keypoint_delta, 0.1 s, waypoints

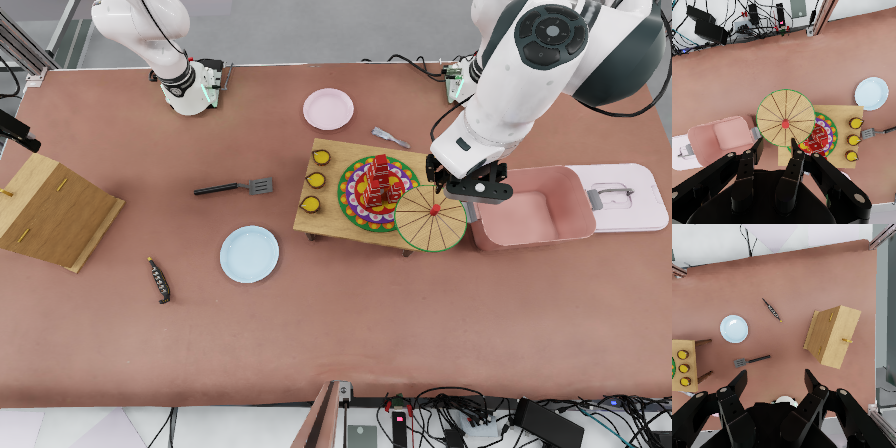R -614 532 353, 3 100 0, -99 3 12, 89. L 214 605 292, 1 100 -1, -99 1 16, 48. Camera 1046, -2 94 34, 100 2 0

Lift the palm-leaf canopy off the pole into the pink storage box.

L488508491500499503491502502
